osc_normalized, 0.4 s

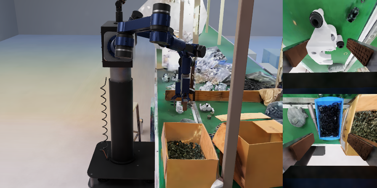R 344 -336 210, 0 0 -100, 0 -100 0, 75. L 368 87 32, -2 -32 -95, 100 -3 -1, 75. Base. Camera 167 -1904 860, -4 94 -34, 100 4 0

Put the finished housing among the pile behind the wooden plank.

[0.000, 0.000, 0.000, 0.000, 0.000, 0.000, -1.00, 0.001, -0.010, -0.022, 0.000, 0.000, 0.000, -1.00, 0.000, 0.000, 0.000]
